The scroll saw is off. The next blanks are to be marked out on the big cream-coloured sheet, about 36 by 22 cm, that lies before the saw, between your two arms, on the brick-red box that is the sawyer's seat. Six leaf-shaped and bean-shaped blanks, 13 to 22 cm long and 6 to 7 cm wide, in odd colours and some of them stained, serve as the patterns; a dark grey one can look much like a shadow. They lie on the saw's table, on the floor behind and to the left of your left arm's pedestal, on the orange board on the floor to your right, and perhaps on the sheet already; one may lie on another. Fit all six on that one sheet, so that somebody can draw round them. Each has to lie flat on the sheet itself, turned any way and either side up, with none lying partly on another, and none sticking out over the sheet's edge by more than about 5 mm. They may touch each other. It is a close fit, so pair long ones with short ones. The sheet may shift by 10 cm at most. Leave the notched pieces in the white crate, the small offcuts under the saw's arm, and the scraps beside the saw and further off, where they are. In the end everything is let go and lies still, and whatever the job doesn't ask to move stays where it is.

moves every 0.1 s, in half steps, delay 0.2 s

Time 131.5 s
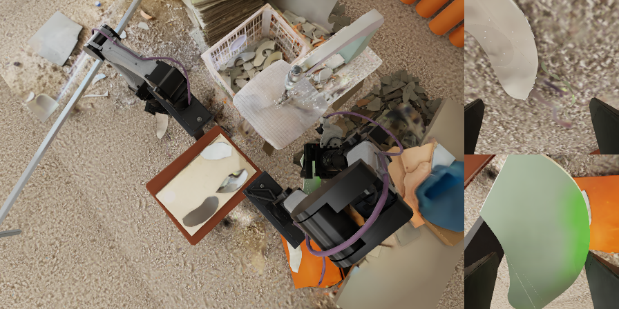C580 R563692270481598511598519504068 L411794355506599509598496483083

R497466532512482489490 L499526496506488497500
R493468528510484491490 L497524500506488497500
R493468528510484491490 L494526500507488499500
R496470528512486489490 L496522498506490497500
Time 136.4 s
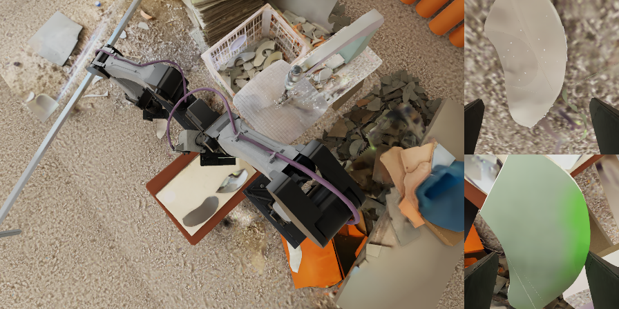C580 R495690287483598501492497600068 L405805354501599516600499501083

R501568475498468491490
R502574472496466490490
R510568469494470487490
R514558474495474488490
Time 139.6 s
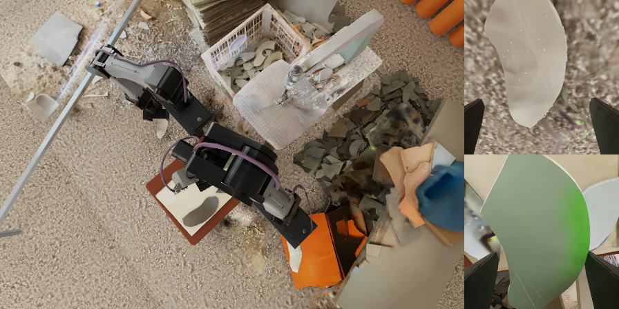C580 R483722277486599498448494585068 L405805354501599516600499501083

R503552497496500498490 L499532501500502500500
R497542503 L499528501
R491532508500498503490 L497522503
R482520513 L494514503
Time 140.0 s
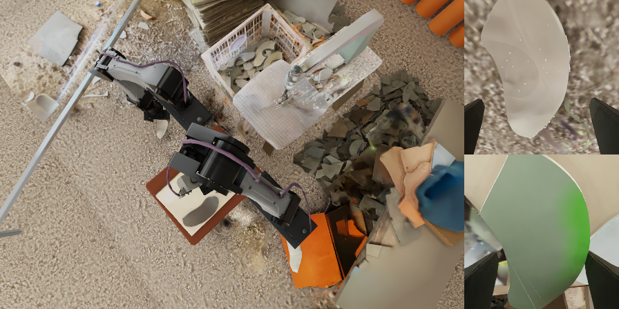C580 R486733275489599496447498585068 L405809354501599515600498501083

R479514513 L494514503
R479514513 L496516501
R479512513 L497514503
R481508512 L499514501
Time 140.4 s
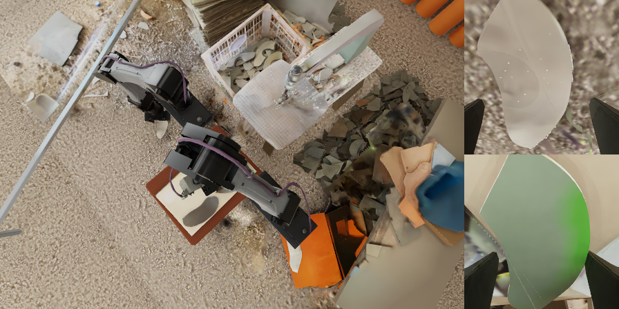C580 R486737274490599496446498584068 L404812354501599515600499501083

R481506512 L499514501
R481504512 L496516501
R481504512 L499514501
R481502512 L499508501
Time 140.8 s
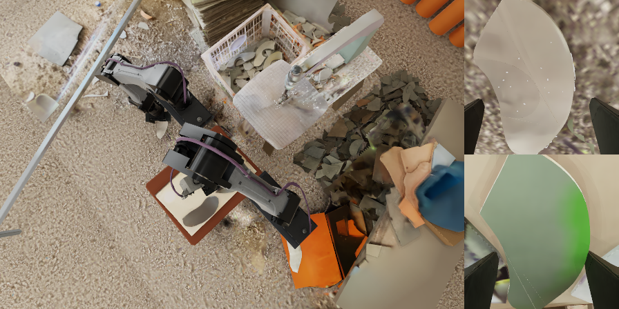C580 R486739275490599496446498584068 L405815354501599515600499501083

R481500512 L497506503
R481500512 L500506500
R481500512 L500506500
R485500511 L501506501
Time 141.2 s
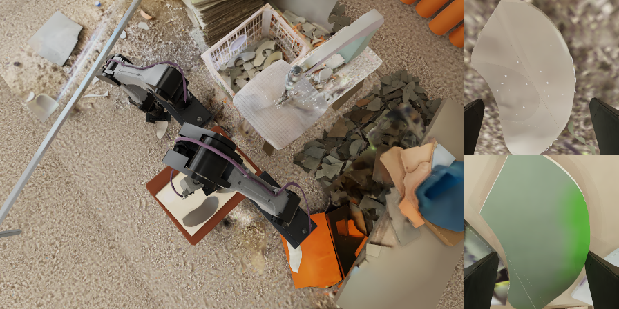C580 R486739275490599496446498584068 L405815354502599514600498501083

R493500504 L501506501
L501506501
L500506500
L501506501
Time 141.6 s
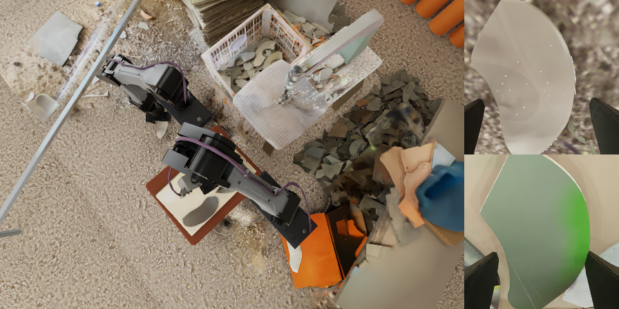C580 R484739276488599497446496584068 L405815354502599514600498501083

L501506501
L500506500
L500506500
L501506501
R497498500499500501514 L500504500500500500460
R496498501499500501507 L500500500500500500460
R494496503499500501505 L507500499501500499460
R496494504 L509500498500500497460
R497488503 L509500498500500497460
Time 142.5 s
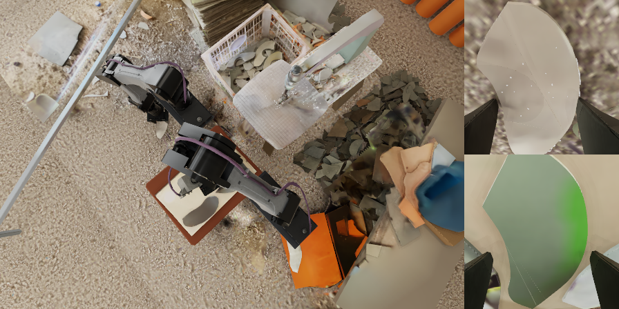C580 R483739276487599496446496584076 L404816354501599514600499501061

R499480501 L509500498500500497460
R497460503 L507482499
R493438507 L507466499
R496422504504514507500 L517442507499510496490
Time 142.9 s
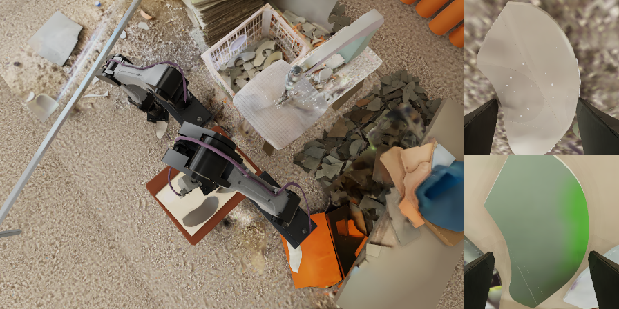C580 R484739275489599495446498584075 L404816354501599514600499501061

R509420498501526507500 L501422528500522500490
R528422489496542501500 L482404551501532504490
R535420485493550501500 L478396563503540506490
R535420488493556504500 L491392559503542503490
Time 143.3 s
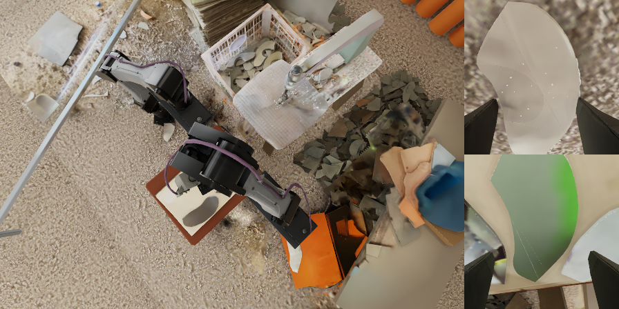C580 R484729275487599496451497587075 L415809350511599509599490496061

R535420491493558504500 L507394550501544501490
R537424494491560502500 L520392544500544500490
R539428495490558504500 L523392544499544499490
R540430496490558504500 L525390542499544499490
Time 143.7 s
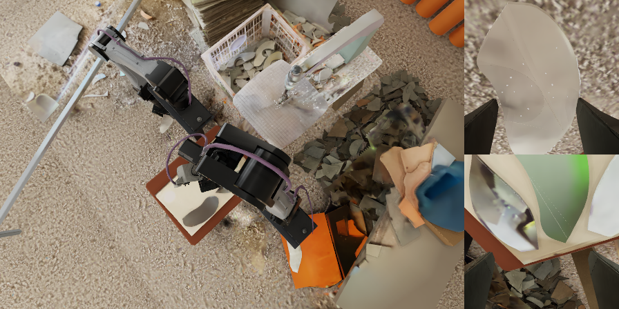C580 R490716274487599495475501597075 L420793355515599505596486475061

R541432495490558504500 L522390545501544499490
R538440498490552504500 L525396540501542499490
R536448498490548504500 L525404537501540499490
R530460497491540502500 L518422532503532500490
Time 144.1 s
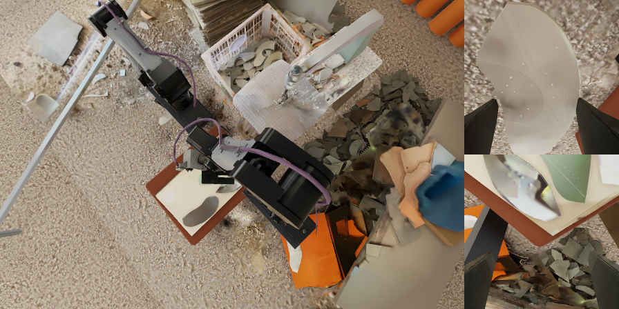C580 R497705275486599494504507600075 L427777359520598498587481454061

R527460500493538504500 L520422531503530500490
R528456502493540504500 L524418530504532499490
R524458506496536504500 L524422530504530499490
R522458510497536505500 L525424534504530499490
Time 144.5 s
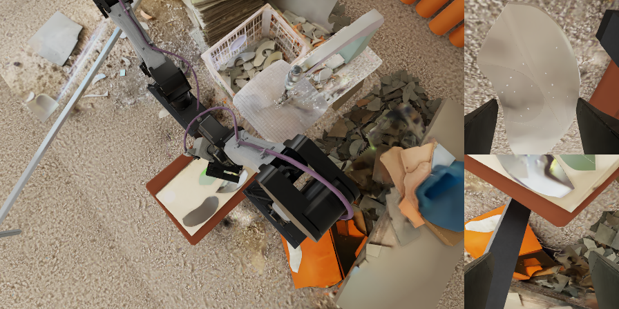C580 R503699275485598491525513596075 L433765360522597491577477440061

R522456513497538505500 L531420531506532497490
R518458517500534506500 L530426530506530497490
R516456518500536506500 L533424527507530496490
R522456515498538504500 L537422526506530495490
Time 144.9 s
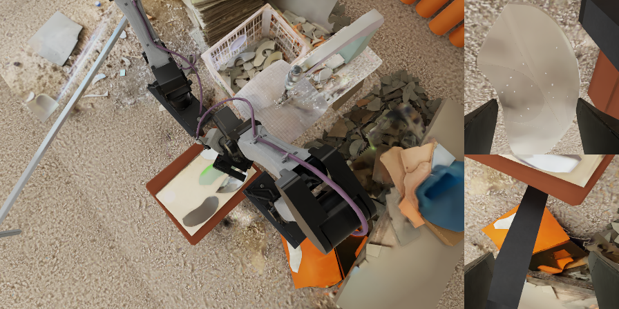C580 R510694275484598489543517588075 L439754362523596485565474429061

R522460515500534506500 L534428523506528495490
R523462517500536506500 L537428526507530496490
R527460516498536504500 L540424523507532496490
R523464514498534504500 L540430521509528495490
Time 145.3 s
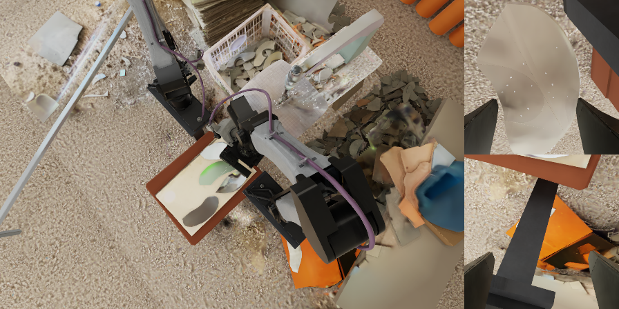C580 R515689276481598489559520578075 L445743363522595480552471420061

R525466515501534504500 L540430521509528495490
R529466514500536503500 L543428515507530493490
R528468513500532503500 L542434514507528493490
R529470514500534503500 L543434512509530492490
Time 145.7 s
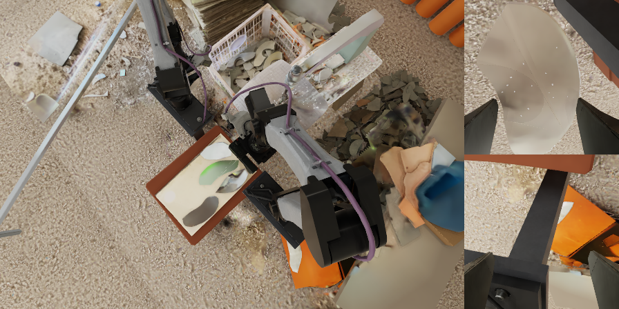C580 R520685277479597488573524564075 L452732363521595475538469413061

R533470510500536503500 L546430510509532492490
R529474509501532501500 L542438508509528492490
R531476510501534501500 L545438508509528492490
R535478509499538501500 L548434500506532492490
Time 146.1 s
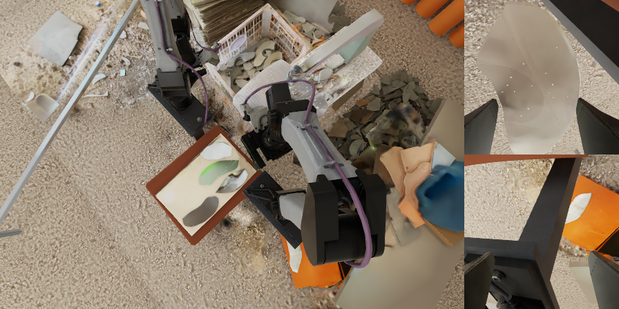C580 R526682277476596488584526548075 L458722362519594470522467408061

R531480507500532500500 L544440501509528492490
R534486505500532500500 L544440501510528491490
R538488501497536500500 L546436491508530490490
R533490500497532500500 L541446492508528490490
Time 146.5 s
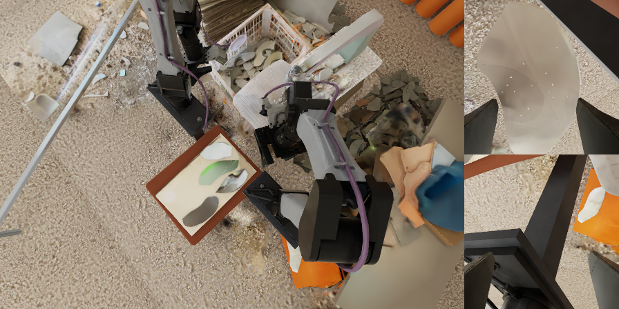C580 R532680278474596490591528531075 L464712361516593468507466406061

R534496499496534498500 L544446492509528489490
R540502494494538500500 L548440484506532489490
R533502492494532500500 L543450491509528489490
R533510489492532500500 L547448495511528488490
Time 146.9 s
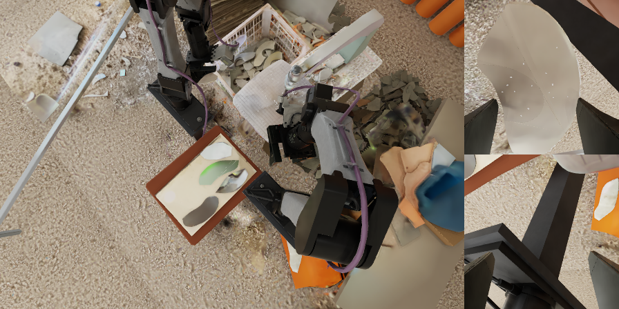C580 R538680278472596494595528512075 L470703358512593464491465407061

R536518484490536498500 L550442487509532486490
R529516482490530498500 L544450495511526488490
R530526473490532498500 L550450496512526484490
R533536465487538498500 L552444483509530486490
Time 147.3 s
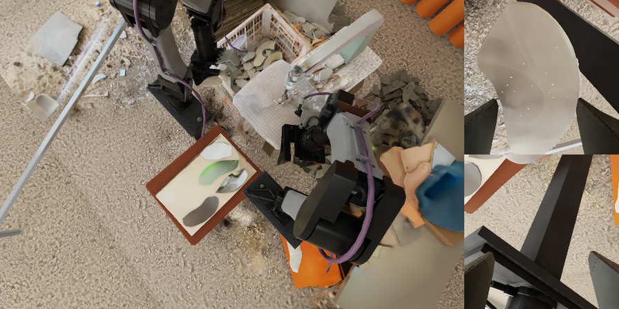C580 R544682277470595496595529493075 L475695353508592462474465410061

R525530465486530499500 L545454487509524486490
R519530461485528498500 L546458488511522485490
R520532463487528498500 L541462482508520488490
R521532460486530496500 L544460480506522486490
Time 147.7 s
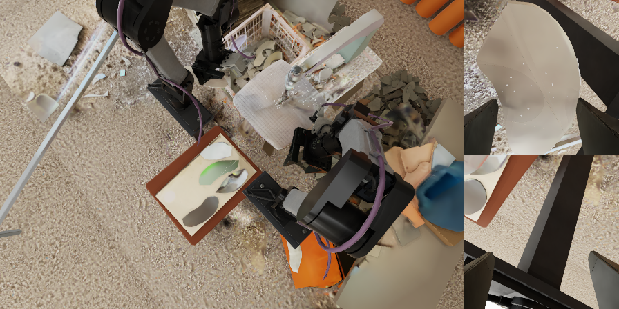C580 R550686275469595499592529475075 L480688349504593463458468415061

R512522465487520498500 L537468491506512486490
R507520469487518498500 L533472492505510488490
R509522471487516498500 L530474489506510489490
R507522469487516498500 L530476489506510489490
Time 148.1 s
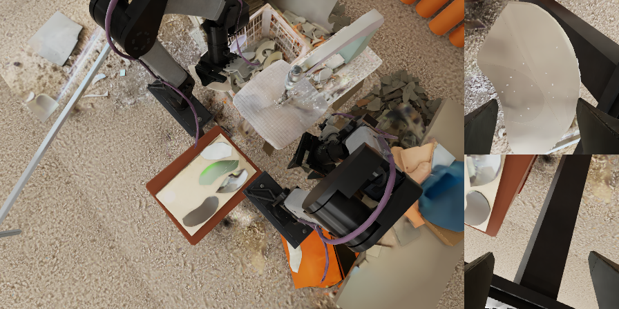C580 R553690272470595501588528462075 L484685345501593463448469421061

R504518469489514499500 L529476490506508489490
R503516470490514498500 L526478490503506489490
R503516473490512498500 L526478490503506489490
R501514475490512498500 L527478492505508488490
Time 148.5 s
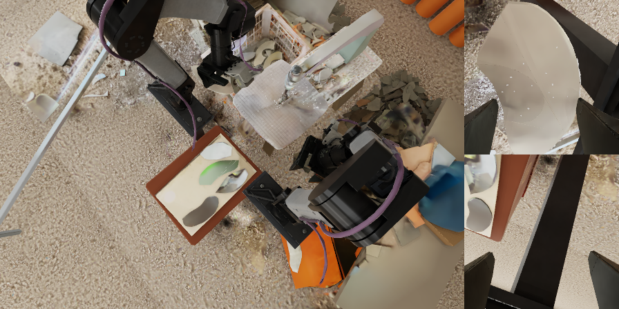C580 R555693270470595501585527454075 L486683343499593463442470424061

R500514473489512499500 L526478493505506488490
R497510476489508499500 L523480496503504489490
R494506478490504498500 L520482501503500489490
R494504481493502498500 L518484502503500489490
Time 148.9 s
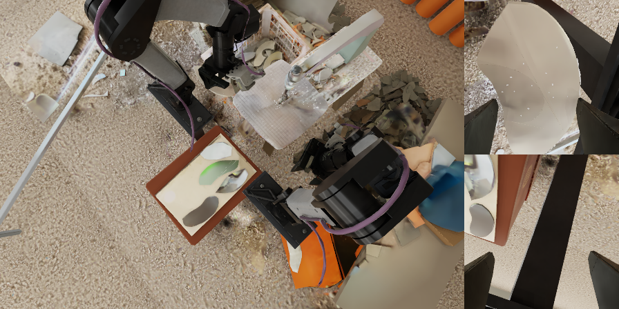C580 R557695269470595502582527449075 L487682341498593464439470427061

R495504483493502498500 L518486502503500489490
R497502484493502498500 L518486502503500489490
R497502484493502498500 L518486502503500489490
R496502487493502498500 L515488502503500492490
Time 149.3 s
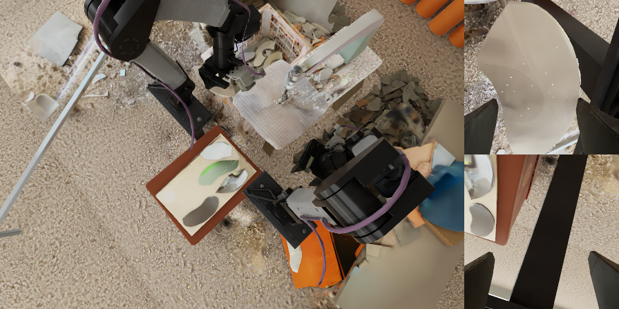C580 R557695268470595501581526448075 L488681341499593464438471427061

R498500491 L508492500
R499500496 L501496499
hold
hold
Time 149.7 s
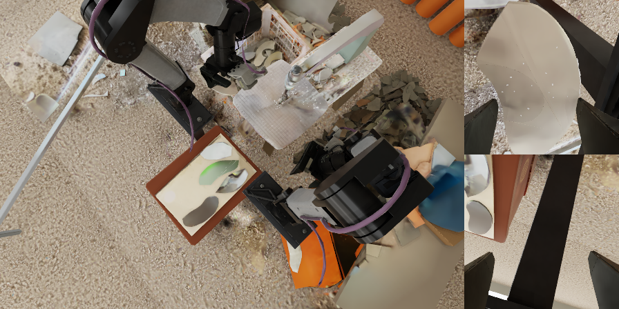C580 R556696266470596499581524447075 L490680341502594465437474427061

hold
hold
R507512493500508500513 L505498488500508500490
R514524485499518499513 L511496477501514499490
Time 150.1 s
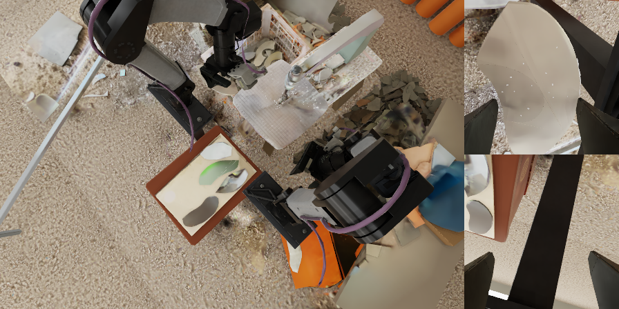C580 R556696266470595498581524446075 L490679341503594465437475427061

R520542469494532500508 L518492463500522497490
R518554454487540504500 L521490454502526496490
R517560447486544505500 L523488447502528496490
R516560446486544505500 L523486442502530496490
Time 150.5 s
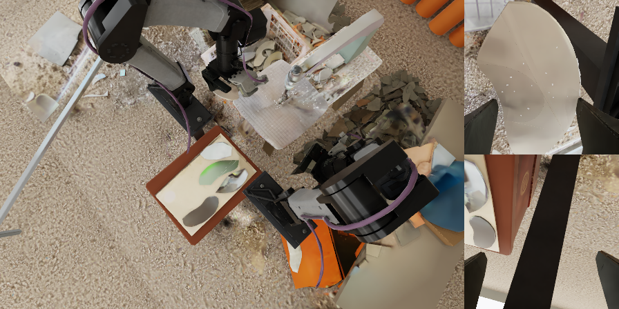C580 R560700264473596503574523437087 L492679336500594466429476434061

R514560447486544505500 L523488439502530496490
R513562445486544505500 L523490439502528496490
R512564444487544504500 L522492437502528496490
R510564445487546504500 L525492438502528496490
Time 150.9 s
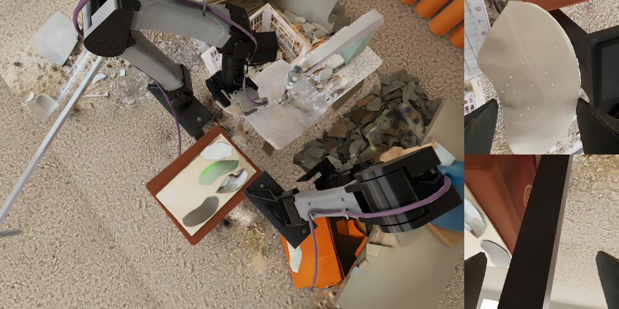C580 R565711256475597505555518418087 L495677326494594467416477451061

R507564445487546504500 L525498435502530496490
R509566447487544504500 L523504433503530497490
R514566447489544502500 L515510433504530499490
R520568447489544499500 L513512434506528497490
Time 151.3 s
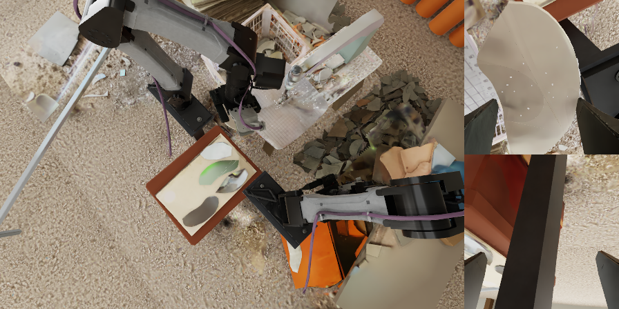C580 R567722248477597506531513406087 L498675314491595469407481469061

R516548464492530500500 L509512459506516500490
R510548464493530501500 L505516461507518499490
R514558458492534500500 L503522452509522498490
R512548465494528500500 L502520460506518497490
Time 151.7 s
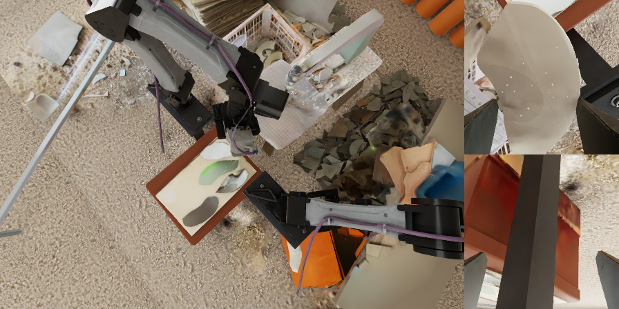C580 R570731240479598506509508401087 L499676304487595472403482486061

R508550464493530501500 L494526460507518499490
R511558458493534498500 L488532451507524496490
R509552465493530498500 L488530463509520498490
R503552465493530501500 L482536465509518498490
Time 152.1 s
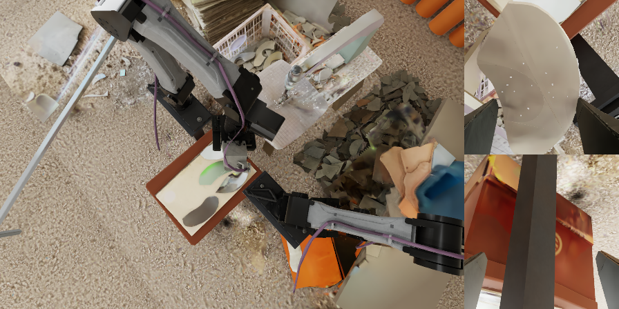C580 R572739235482598507492505400087 L498678295485595474401484499061

R505556463493532501500 L477542459507520496490
R506554465494528500500 L475544466510518499490
R503556462493532498500 L465550473511518501490
R502560460493534498500 L461556468513520499490
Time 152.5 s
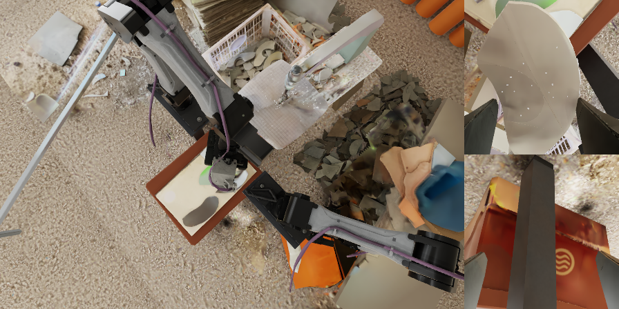C580 R574748229486599506474502403087 L495682285484596476402487514061

R502556466494530500500 L460552477511518501490
R498556464494532500500 L457556482514518501490
R501562462493534498500 L456558478511520498490
R499556466494530500500 L458556484513518499490
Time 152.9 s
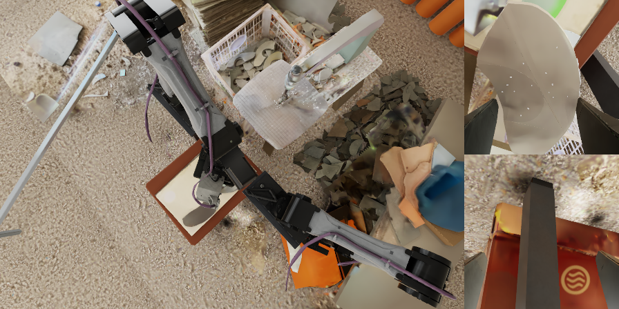C580 R575756222489599505458500409087 L490687276482596479404488527061

R496558466494532500500 L457558485514518498490
R499562463493534498500 L459560481512518495490
R499558466494532500500 L463554482510516496490
R495560464494534500500 L464554481509516495490
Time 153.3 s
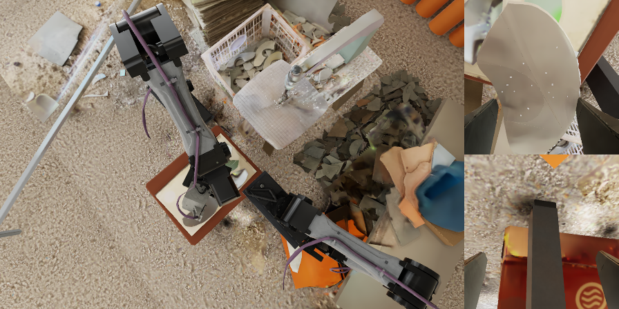C580 R577764216492600503443498418087 L482693269480596482409489540061

R496564463495536497500 L463556471507518493490
R495560467495532497500 L467550473507518493490
R493560468496532498500 L468548470506518492490
R495564467493534498500 L468550461505518490490
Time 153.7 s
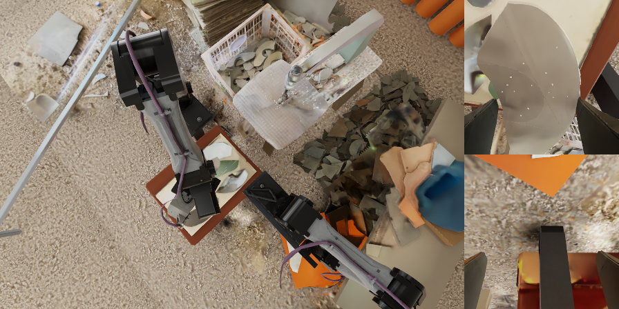C580 R578773209496600501429497430087 L474701263479597486414489550061

R496558469493532498500 L472546466503516492490
R490560468496534498500 L469550469503518492490
R492564464495536497500 L468554464502518490490
R492560470495532497500 L471550467502518490490
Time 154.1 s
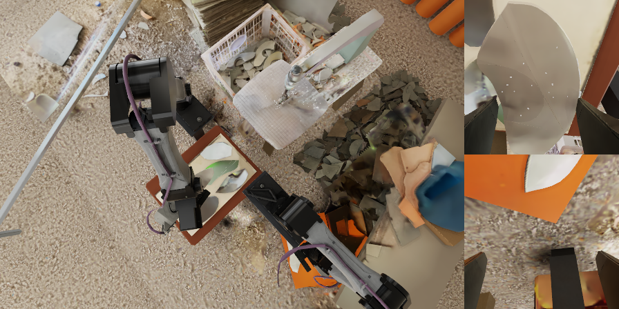C580 R579782203498600498418497443087 L467706256480597489421490560061

R492560473496534498500 L469552471505518490490
R492560473496532498500 L472550472503516489490
R490558471495532497500 L473552470502516490490
R486540488497524500500 L487540485502510490490
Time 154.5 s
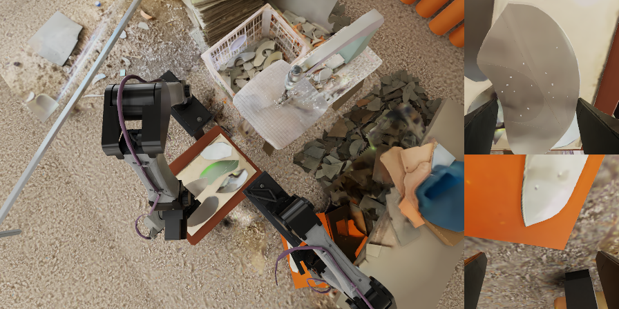C580 R579790196501600494409498458087 L460713249480598491428492569061

R486536494499520501500 L493536490503508492490
R490536492499516501500 L493534490500508492490
R492536488497516500500 L492536488500510492490
R486532494499516501500 L493534495503508492490
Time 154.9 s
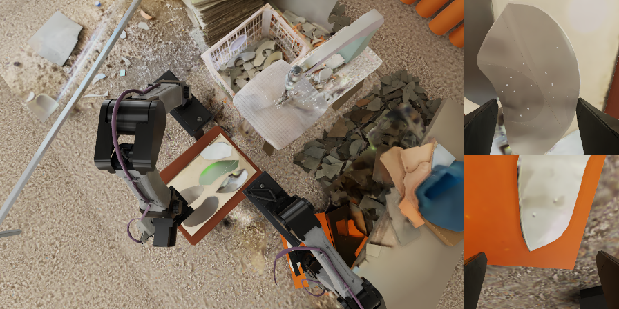C580 R580795192502600492405499470087 L455717245481598492433493574061

R484530501501514501500 L499532496503506492490
R484528501501512501500 L502530496502506493490
R486526502500510503500 L501530499502506493490
R486526502500510503500 L501530499502508493490
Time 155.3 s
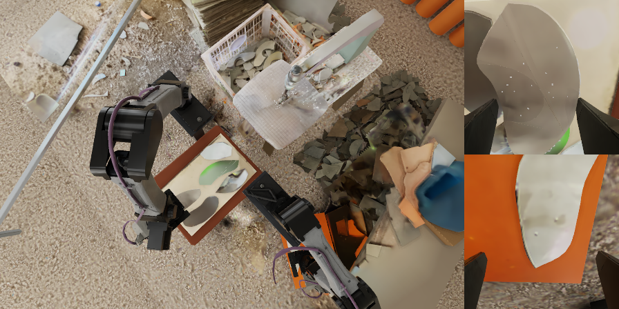C580 R580798189503599490403501477087 L452719243482598492436494576061

R487528504501510501500 L500530497502508493490
R486524505501508501500 L504526499502506493490
R484518509503506503500 L507524502502504493490
R487516512 L511522506502504493490
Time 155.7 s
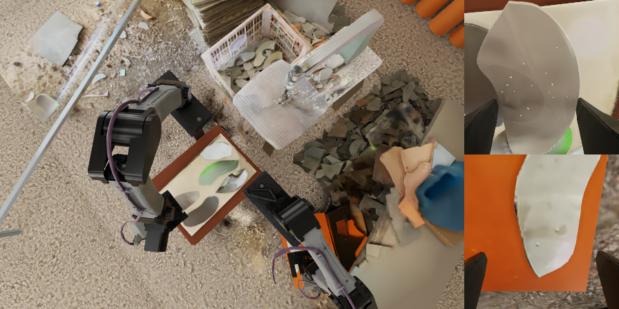C580 R580800188503599488402501481087 L450721241482598492437495578061

R487516512 L511522506502502493490
R487514512 L511522506502502493490
R485516513 L512522508502502493490
R487512512 L511518509503502495490
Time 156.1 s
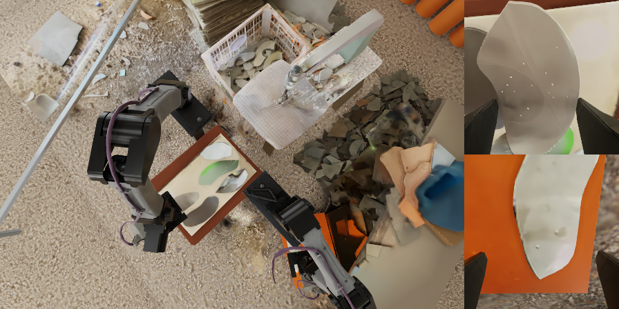C580 R580801187503599488402501482087 L450721241482598492438495578061

R491508505 L508510506
L504504504
R500500494
hold
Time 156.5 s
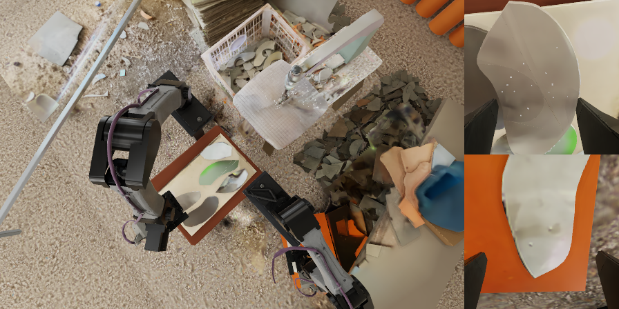C580 R578803190502599490401500483087 L451723242485599493438496579061

hold
L500502503
L500502503
L500502503
hold
L511520512500504500490
R500498497 L522538518500508500490
R501516489500502500500 L528552534503512497490
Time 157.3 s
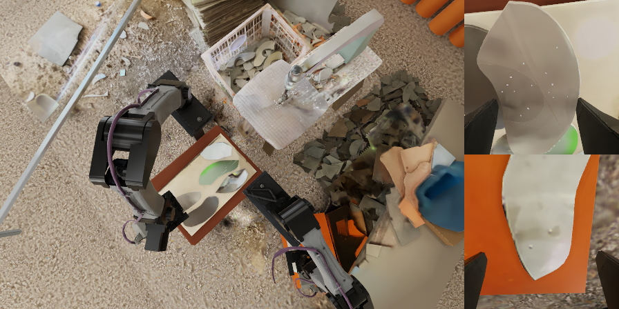C580 R578803189502599490401500483087 L451724241485599492439497579061

R503528479500504500500 L533552540506512497490
R503536476 L532544533504510499490
R501532483500504500500 L530534524501508499490
R501526489 L523526520501506499490
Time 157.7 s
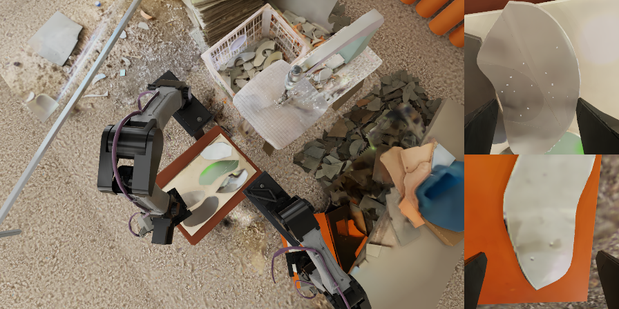C580 R579805186502599489401500485087 L454731244485599492444498583061

R500522494 L516522521
R500520497 L512520519506502500490
R499518501 L510516518
R498518504 L509514513
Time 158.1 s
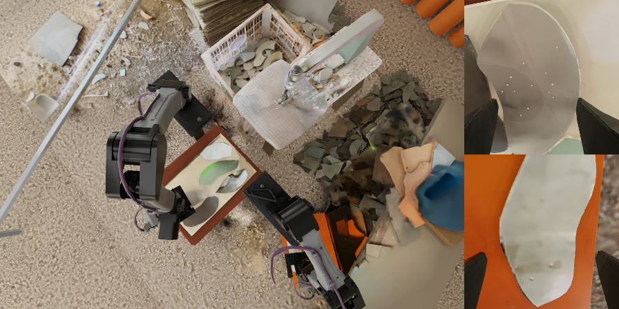C580 R579810184502599489401500486087 L456736246485599493447498585061

R498518504 L508510509
R500520503 L508508506
R499516501 L508506506
R499512501 L508504506
